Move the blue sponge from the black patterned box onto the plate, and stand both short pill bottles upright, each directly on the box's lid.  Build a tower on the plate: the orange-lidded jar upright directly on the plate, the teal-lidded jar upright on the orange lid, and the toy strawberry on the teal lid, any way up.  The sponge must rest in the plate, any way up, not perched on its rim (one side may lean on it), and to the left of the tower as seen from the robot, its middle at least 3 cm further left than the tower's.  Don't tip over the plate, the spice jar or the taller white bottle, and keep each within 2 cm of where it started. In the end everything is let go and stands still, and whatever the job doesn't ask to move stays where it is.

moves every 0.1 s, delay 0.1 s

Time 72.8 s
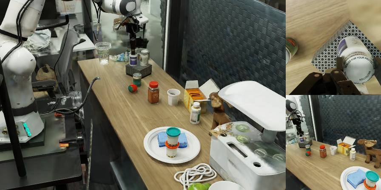C530 R486654634500600500495500600040e414549546

hold
hold
hold
hold
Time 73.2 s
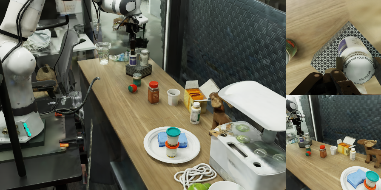C530 R485654635500600500495500600040e414549546

hold
R500502500
R500503500
R500503500500500500524
R500503500500500500524
R500501500500500500524
R500501500500500499516
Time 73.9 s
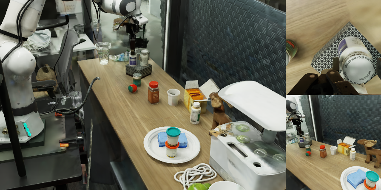C530 R485655635500600500495500600057e414549546

R500500500500500499507
hold
R501492498
R501483495
R501477482500496500500
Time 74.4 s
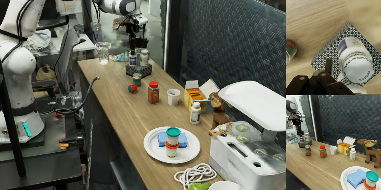C530 R485654635500600500495500600064e414548545

R500472468500491500500
R498473461500489500500
R495481451500487501500
R492490445499485501500
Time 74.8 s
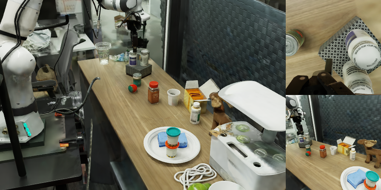C530 R488648628501600500485500599064e412545542

R491496442500484501500
R490498455501488500500
R491503457502488500500
R491507457502486499500
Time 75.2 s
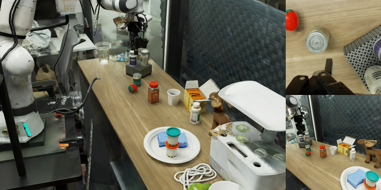C530 R488648614499600498472502596064e410539535

R492510453502485499500
R493508461502488499500
R493511461502488499500
R493514461502487499500
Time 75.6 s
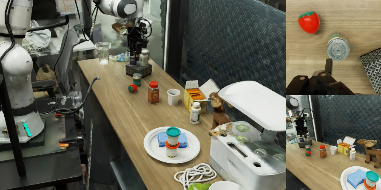C530 R488652603499600497459502591064e409537530

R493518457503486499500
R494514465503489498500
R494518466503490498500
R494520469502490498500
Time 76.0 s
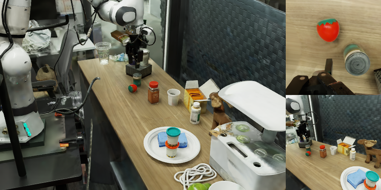C530 R488658593499600498448501585064e408535527

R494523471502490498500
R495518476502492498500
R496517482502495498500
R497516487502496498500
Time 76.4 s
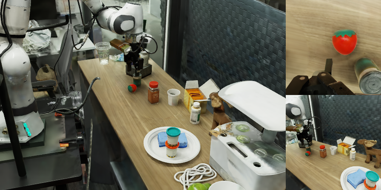C530 R487665586499600498441501581064e409535526

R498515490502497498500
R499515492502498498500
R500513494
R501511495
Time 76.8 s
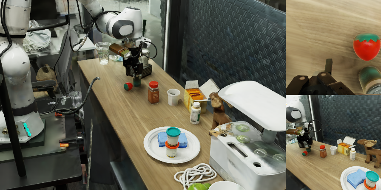C530 R486670583499600498440500580064e410536526

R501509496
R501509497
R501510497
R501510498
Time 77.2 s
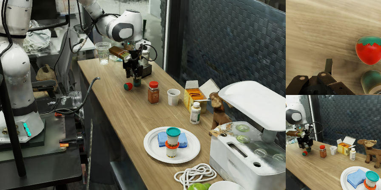C530 R486672583499600499440500580064e411536526

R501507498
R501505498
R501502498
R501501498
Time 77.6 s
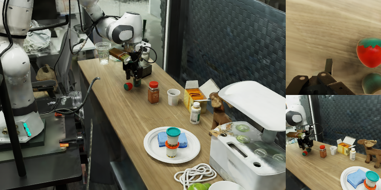C530 R486674583499600499440500580064e412537527

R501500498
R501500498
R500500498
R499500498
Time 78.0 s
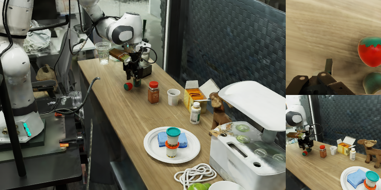C530 R487674582500600500440500580064e412537527

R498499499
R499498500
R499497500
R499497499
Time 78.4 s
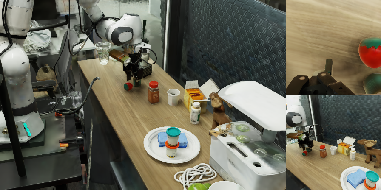C530 R487675583500600500439500579064e412537526

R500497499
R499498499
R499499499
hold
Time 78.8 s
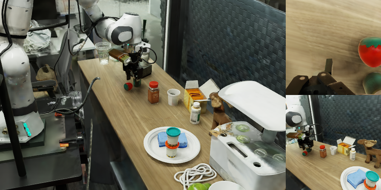C530 R487674582501600500439500579064e412537526

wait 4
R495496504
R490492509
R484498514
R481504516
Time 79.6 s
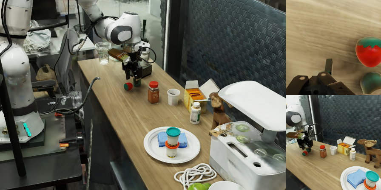C530 R485673584501600501439500579064e411536526

R483507513
R490513509
R496516505
R500515503
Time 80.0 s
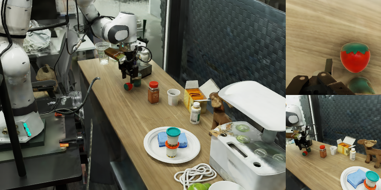C530 R480675586500600500438500579064e410536527

R502517504
R503518504
R504518505
R504516504
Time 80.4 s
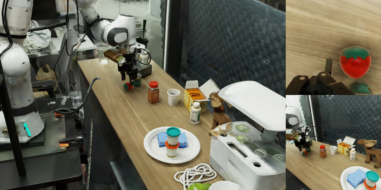C530 R480678586500600500438500579064e411537528

R504516504
R504516504
R505516504
R505515504
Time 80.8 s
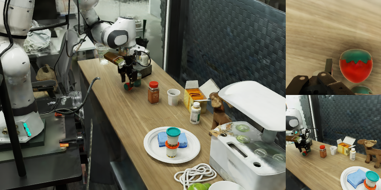C530 R480680586500600500438500579064e412538528

R505512504
R505510504
R505508504
R505507504
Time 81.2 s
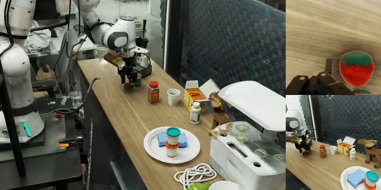C530 R480682586500600500439500579064e413539529

R505506504
R504505504
R503503504
R502501502
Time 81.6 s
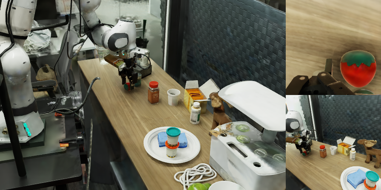C530 R481683587500600500439500579064e414540530

hold
hold
hold
hold
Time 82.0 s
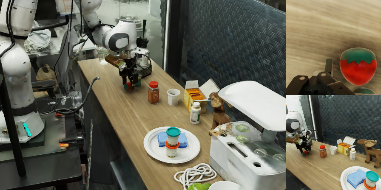C530 R481684588501600500439500580064e415540531

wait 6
R499499499499499500460
R499499499499499501460
R499499499500499501464
R499499499500500501473
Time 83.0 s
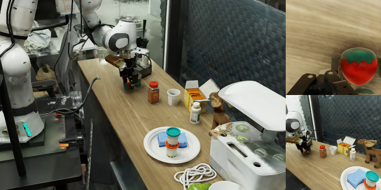C530 R481684587501600500439501579044e415540531

R499499499500500501480
R499499499500500501480
R499491497500500501480
R500484495
R506474480
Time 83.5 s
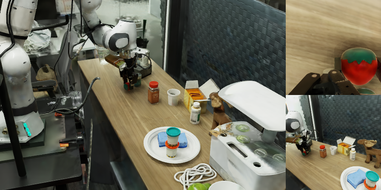C530 R481683587500600499439501579044e414539530

R512467465
R515468455
R513471450
R510476451
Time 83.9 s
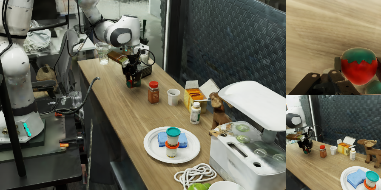C530 R487674577501600499440501580044e411536525

R503483466
R503485468
R504486467
R507484461
